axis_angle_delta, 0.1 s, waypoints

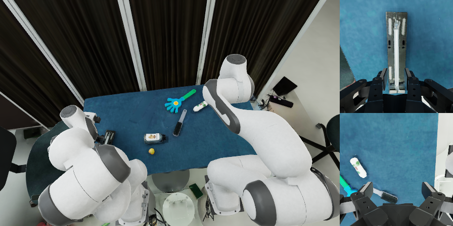R 327 -249 310, -1 -1 -100, -100 0 1, 85. L 273 421 149, 0 -1 -100, -25 -97 1, 30. Camera -176 36 1155, 50 -3 -86, -10 -100 -2

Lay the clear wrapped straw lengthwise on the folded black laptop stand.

left position: -0.5 -0.2 0.3; rotation: 0.90 -0.41 0.15 0.6; gripper: 3.0
